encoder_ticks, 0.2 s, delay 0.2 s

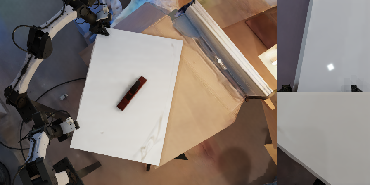R joints 77 92 40 -35 34 87, 145 -24 3, 55 -10 -83, -20 -98 -1, 0. L joints 19 156 139 -60 47 43, 564 290 19, 37 -65 -67, -59 -72 38, 47. Camera 368 -275 1406, 10 14 -98, 82 -57 0
2926,3097,2500,1648,2432,3043,0,2259,3824,3633,1361,2582,2536,47

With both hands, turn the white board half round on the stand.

2839,3002,2412,1605,2469,3138,0,2236,3762,3540,1263,2495,2526,40
